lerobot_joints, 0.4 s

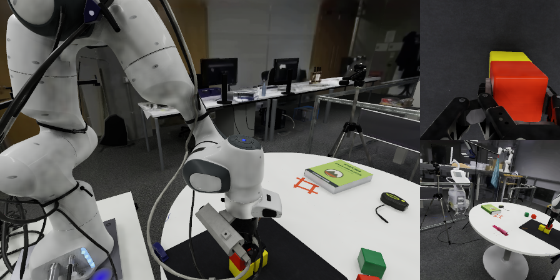R joints -31 12 -3 -145 8 158 -46, 386 -256 75, 0 0 -100, -6 100 0, 50. Camera 133 -577 584, 42 82 -38, 88 -47 -3
{"j1.pos": -30.6, "j2.pos": 12.4, "j3.pos": -2.7, "j4.pos": -145.0, "j5.pos": 8.2, "j6.pos": 158.5, "j7.pos": -46.5, "grip.pos": 55}

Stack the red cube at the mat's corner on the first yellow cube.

{"j1.pos": -30.6, "j2.pos": 12.3, "j3.pos": -2.7, "j4.pos": -145.0, "j5.pos": 8.2, "j6.pos": 158.5, "j7.pos": -46.5, "grip.pos": 100}
